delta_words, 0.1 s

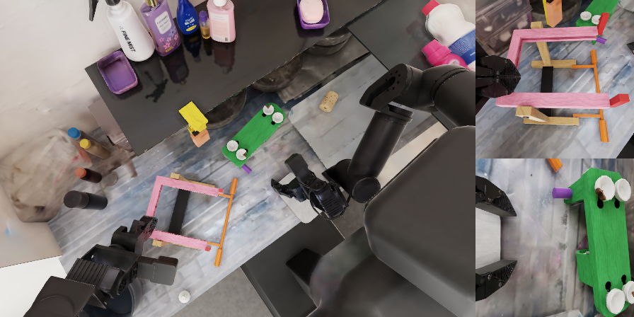R 154 946 154, -33 86 39, 77 1 64, 71. L -234 760 -3, 8 91 41, -19 42 -89, 0. Camera 950, 0 98 22, 100 0 0

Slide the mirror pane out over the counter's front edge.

R right 9 down 4 near 10 tipright 1 close 1
